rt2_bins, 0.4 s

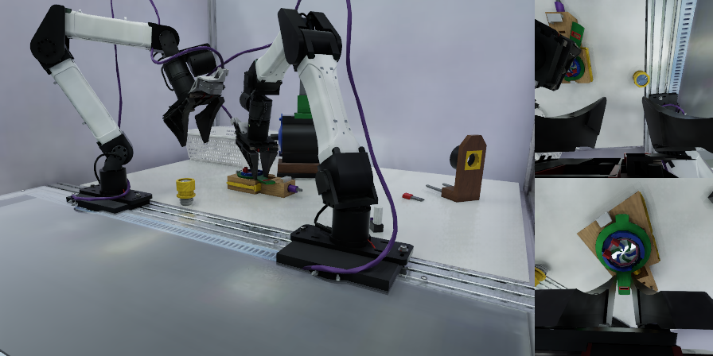R 258 38 55, 13 21 -97, 86 -52 1, 28. L 126 143 157, -4 -50 -86, -100 8 0, 72. Camera -598 -497 284, 83 50 -23, 51 -86 0

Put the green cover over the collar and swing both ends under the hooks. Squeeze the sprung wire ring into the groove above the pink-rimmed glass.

0 133 126 127 126 127 155 255 128 128 128 128 128 128 41
